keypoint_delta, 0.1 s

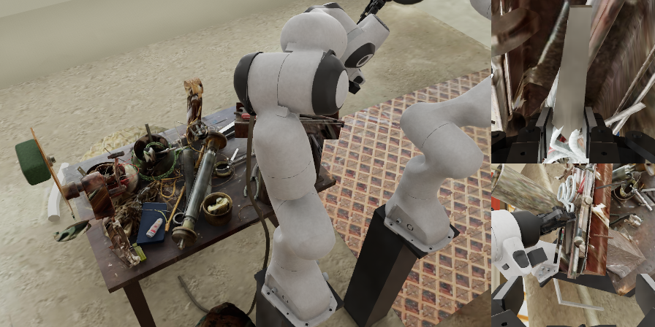R 377 701 1285, -57 52 -64, -11 72 69, 85. L 174 854 1051, -55 83 -2, 13 7 -99, 23. Camera 1150, -1 73 68, 100 1 0

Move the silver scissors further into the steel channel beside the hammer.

R500500500501497497500503503 L503505507494497519499500474
